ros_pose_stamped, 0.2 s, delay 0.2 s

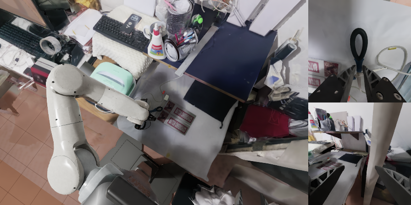R 255 -405 262, 90 36 -25, 37 -93 0, 82. L 330 171 43, 16 3 -99, -19 98 0, 17. Camera 187 17 966, 25 16 -95, 55 -84 0
right_pose: {position: {x: 0.2545, y: -0.4047, z: 0.2625}, orientation: {x: -0.775, y: -0.149, z: -0.603, w: 0.115}}
right_gripper: {position: 0.0824}
left_pose: {position: {x: 0.3303, y: 0.1706, z: 0.0427}, orientation: {x: -0.097, y: 0.992, z: 0.009, w: 0.083}}
left_gripper: {position: 0.0173}

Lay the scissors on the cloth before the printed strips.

left_pose: {position: {x: 0.3343, y: 0.1670, z: 0.0454}, orientation: {x: -0.097, y: 0.992, z: 0.009, w: 0.084}}
left_gripper: {position: 0.0000}
